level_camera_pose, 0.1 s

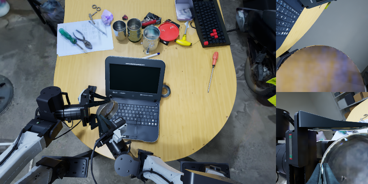R -140 530 53, -57 -6 82, 70 48 52, 5. L -120 553 85, 96 24 12, 14 -82 56, 98. Camera 723, 0 96 27, 100 0 0
R465633263443494582570548552005 L470638271596524512514418556098

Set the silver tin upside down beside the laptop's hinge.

R465632263443494582570548552000 L470638271596524512514418556092
